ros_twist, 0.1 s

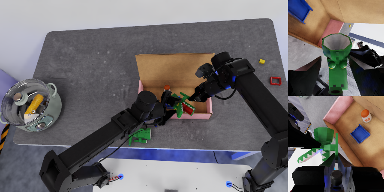R 302 -75 187, -12 68 -72, 63 -51 -59, 5. L 272 -17 185, 39 -75 -54, 47 -34 82, 57. Camera -13 2 944, 40 14 -91, 4 -99 -13

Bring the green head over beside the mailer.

right_twist: {linear: {x: 0.000, y: 0.000, z: 0.000}, angular: {x: 0.00, y: 0.00, z: 0.00}}
right_gripper: {position: 0.000}
left_twist: {linear: {x: 0.000, y: 0.000, z: 0.000}, angular: {x: 0.00, y: 0.00, z: 0.00}}
left_gripper: {position: 0.058}
